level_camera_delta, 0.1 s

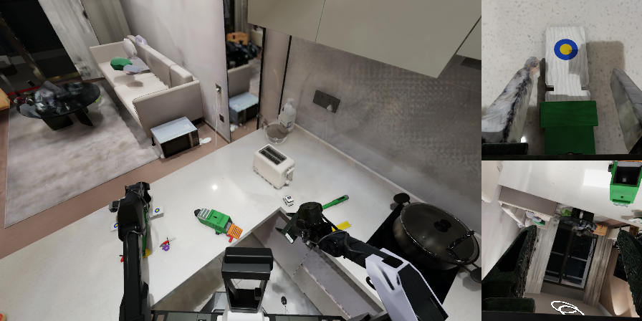R 159 720 372, -43 67 61, -68 21 -71, 65. L -590 917 485, -73 65 -21, -29 -2 96, 65. Camera 966, 0 72 70, 100 0 0

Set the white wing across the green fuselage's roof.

R500500500500500500499 L492505501500498503501
